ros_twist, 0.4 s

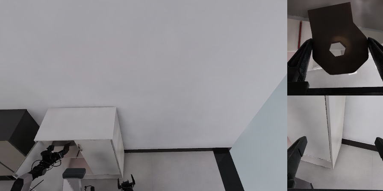R 151 -293 251, 95 27 -17, 27 -96 -1, 99. L 358 223 303, 81 -39 -44, -13 -85 52, 76. Camera -334 -432 1701, 69 -1 -73, -1 -100 0

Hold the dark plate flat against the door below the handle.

right_twist: {linear: {x: 0.013, y: 0.037, z: -0.072}, angular: {x: -0.03, y: 0.26, z: 0.10}}
right_gripper: {position: 0.098}
left_twist: {linear: {x: -0.187, y: -0.117, z: 0.057}, angular: {x: -1.19, y: 0.55, z: -0.22}}
left_gripper: {position: 0.036}
